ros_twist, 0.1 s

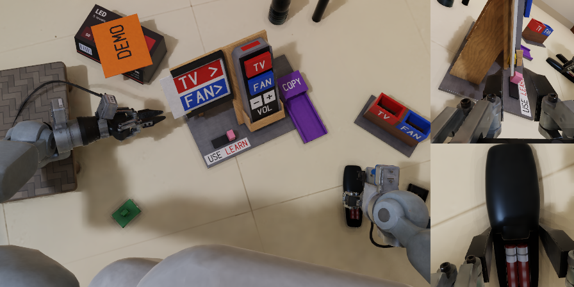R 329 -275 14, 24 5 -97, 14 -99 -1, 46. L 404 239 137, 47 -85 -24, -69 -52 50, 20. Camera 101 41 1190, 24 5 -97, 20 -98 0

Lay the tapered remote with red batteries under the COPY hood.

right_twist: {linear: {x: 0.000, y: 0.000, z: 0.000}, angular: {x: 0.00, y: 0.00, z: 0.00}}
right_gripper: {position: 0.000}
left_twist: {linear: {x: 0.000, y: 0.000, z: 0.000}, angular: {x: 0.00, y: 0.00, z: 0.00}}
left_gripper: {position: 0.020}
